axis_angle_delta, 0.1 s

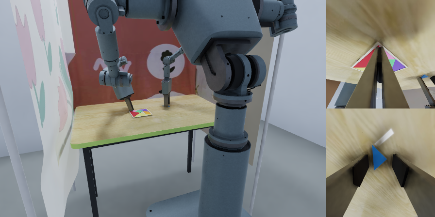R 571 -70 16, -1 0 -100, 84 -55 0, 49. L 534 200 22, -23 -25 -94, 72 -69 1, 0. Camera -698 445 448, 88 -34 -32, -36 -93 0

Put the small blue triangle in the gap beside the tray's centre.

right position: 0.0 0.0 -0.2; rotation: 0.57 0.29 0.77 0.2; gripper: 5.0
left position: 0.0 0.0 0.0
